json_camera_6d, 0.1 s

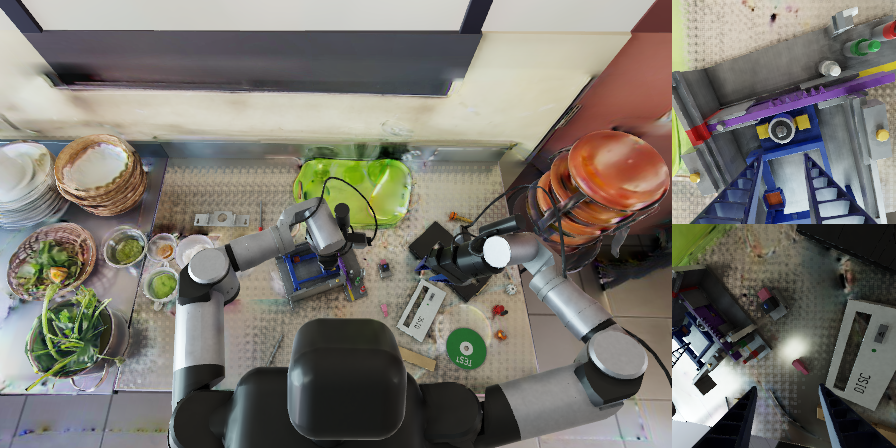R 243 135 1050, -47 23 86, 80 53 30, 52. L -21 96 1144, 9 34 93, 7 93 -35, 35. Camera 1171, 2 -41 -91
{"right": {"position": [0.243, 0.135, 1.050], "rotation": [0.383, -0.820, 0.425, 0.797, 0.526, 0.296], "gripper": 0.052}, "left": {"position": [-0.021, 0.096, 1.144], "rotation": [0.993, -0.099, -0.060, 0.072, 0.934, -0.350], "gripper": 0.035}}

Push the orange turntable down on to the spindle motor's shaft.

{"right": {"position": [0.273, 0.147, 1.046], "rotation": [0.607, -0.608, 0.512, 0.648, 0.751, 0.124], "gripper": 0.052}, "left": {"position": [-0.020, 0.094, 1.141], "rotation": [0.993, -0.099, -0.063, 0.071, 0.935, -0.347], "gripper": 0.034}}
